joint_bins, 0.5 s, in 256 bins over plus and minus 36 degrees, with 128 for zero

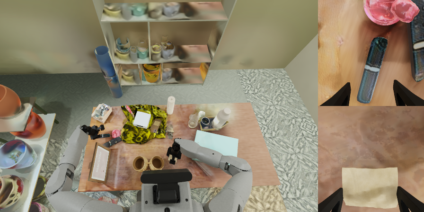R joints -41 -44 80 99 28 17 75, 387 -108 52, -26 8 -96, 31 95 0, 69. L joints 38 60 -58 -62 10 7 57, 599 522 86, 19 -29 -94, -93 -36 -8, 55. Camera 80 36 1452, 50 -3 -87, -4 -100 1

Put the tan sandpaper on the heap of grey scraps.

116 146 122 90 120 143 130 163 128 128 128 128 128 128 128 157
